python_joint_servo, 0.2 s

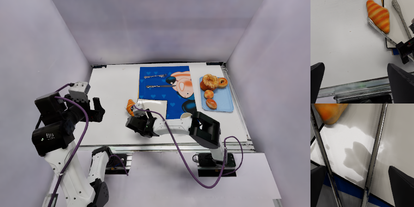R joints 73 118 80 -20 38 34, 221 116 62, 70 22 -67, 41 -90 14, 84. L joints 21 44 81 -76 24 19, 166 306 335, 80 -13 -58, -16 -99 1, 81. Camera -122 23 863, 51 2 -86, 0 -100 -2
right.servo_j([1.268, 2.059, 1.401, -0.356, 0.655, 0.595])
right.gripper.move(0.084)
left.servo_j([0.366, 0.777, 1.410, -1.327, 0.424, 0.329])
left.gripper.move(0.081)

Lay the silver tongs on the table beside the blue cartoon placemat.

right.servo_j([1.268, 2.029, 1.344, -0.233, 0.610, 0.634])
right.gripper.move(0.085)
